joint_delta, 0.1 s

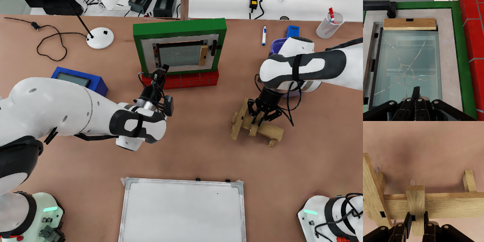R joints 31 14 -7 -135 26 126 26, 349 -305 77, -43 16 -89, -37 -93 1, 24. L joints -67 31 15 -128 144 110 -83, 530 67 184, 93 -36 2, 2 0 -100, 0. Camera 0 2 927, 38 0 -93, 1 -100 1

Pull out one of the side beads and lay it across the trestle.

R503500502491501521498476 L500500500500500500500499
